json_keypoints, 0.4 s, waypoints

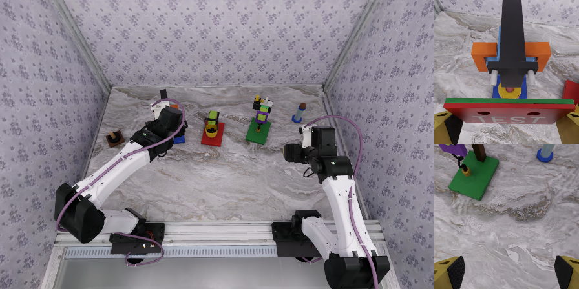R 249 -296 199, 64 3 -77, 4 -100 0, 72. L 352 191 228, 79 16 -59, 20 -98 0, 75. Camera -169 -1 957, 50 0 -86, 0 -100 -1
{"right": {"points": [172.5, -299.2, 291.2, 247.5, -250.1, 199.1, 251.0, -342.0, 198.9]}, "left": {"points": [257.3, 172.1, 298.4, 361.7, 144.6, 227.6, 342.7, 238.1, 227.6]}}

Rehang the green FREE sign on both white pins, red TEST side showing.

{"right": {"points": [173.6, -299.2, 291.9, 247.6, -249.7, 199.1, 250.9, -342.3, 198.6]}, "left": {"points": [261.5, 170.3, 292.3, 362.8, 147.7, 218.9, 346.9, 230.0, 219.6]}}
